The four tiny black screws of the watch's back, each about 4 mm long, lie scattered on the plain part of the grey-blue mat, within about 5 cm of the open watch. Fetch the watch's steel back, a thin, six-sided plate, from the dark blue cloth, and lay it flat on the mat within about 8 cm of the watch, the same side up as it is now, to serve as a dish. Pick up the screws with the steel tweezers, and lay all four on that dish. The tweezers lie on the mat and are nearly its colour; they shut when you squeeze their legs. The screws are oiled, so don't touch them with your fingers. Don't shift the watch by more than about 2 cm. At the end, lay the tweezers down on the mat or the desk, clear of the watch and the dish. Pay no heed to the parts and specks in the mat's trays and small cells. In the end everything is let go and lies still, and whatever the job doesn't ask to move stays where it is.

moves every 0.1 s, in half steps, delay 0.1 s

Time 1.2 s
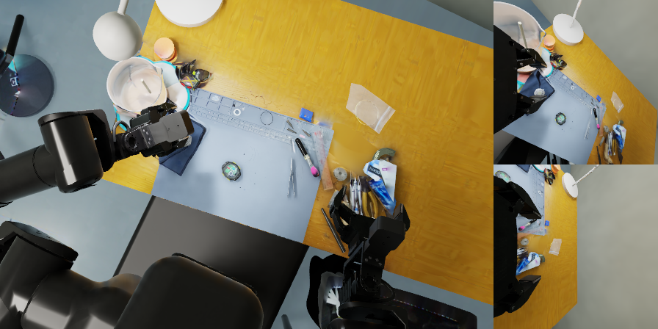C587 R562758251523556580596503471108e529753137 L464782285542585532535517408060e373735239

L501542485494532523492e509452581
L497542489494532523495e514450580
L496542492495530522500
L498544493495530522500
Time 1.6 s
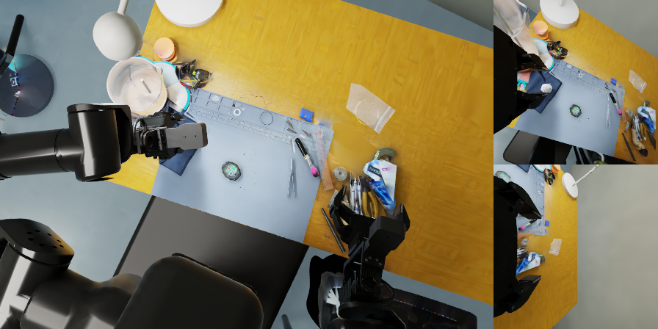C587 R562758251523556580596503471108e529753137 L464792281532593517508516402048e375726255

L496544492494530523500
L499524497498518514500
L500522500498518512500
L498526499498522514500
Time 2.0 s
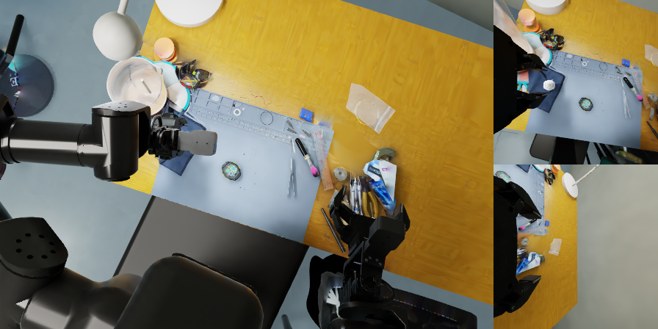C587 R562758251523556580596503471108e529753137 L463800279522597509489512401048e381722265

L497526497498518514500
L498520499498518514500
L500516500498518512500e530478535
L499514502499514510500
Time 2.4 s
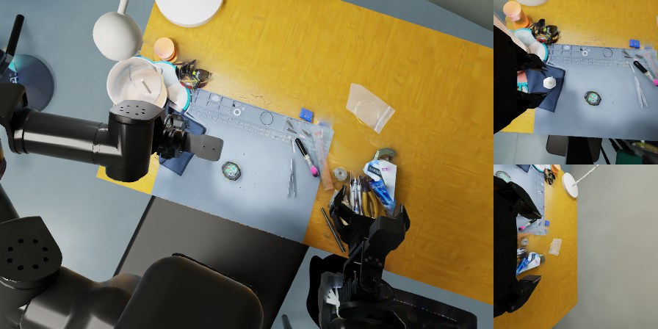C587 R562758251523556580596503471108e529753137 L463804278513599504474508404048e386720270

L498512506499512510500
L501506503498508506500
L501506503499512508500
L499510502498518514500
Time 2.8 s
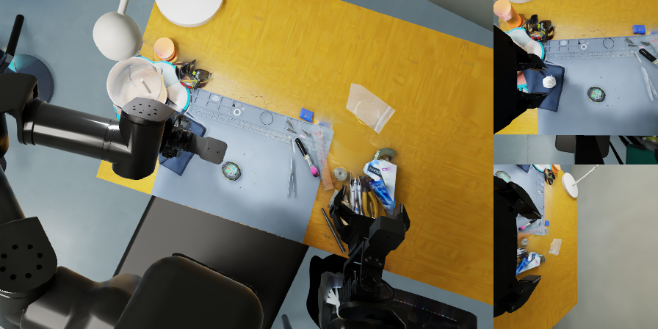C587 R562758251523556580596503471108e529753137 L462806279507600502466504406048e390717275

L499512502498520514500
L500506506499512508500
hold
hold
